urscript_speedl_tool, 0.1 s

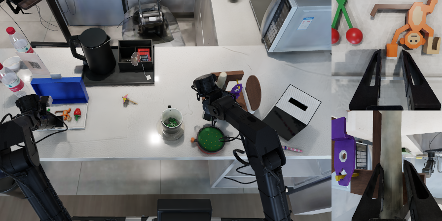R 207 782 522, 31 61 73, -92 1 39, 23. L -465 896 437, -3 90 44, 100 1 7, 23. Camera 918, 0 88 48, 100 0 0

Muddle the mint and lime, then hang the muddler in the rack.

speedl(in_tool([-0.003, 0.010, 0.013, 0.00, 0.00, 0.00]), a=5) # right
rq_move(255) # right
speedl(in_tool([0.000, 0.000, 0.000, 0.00, 0.00, 0.00]), a=5) # left
rq_move(198) # left
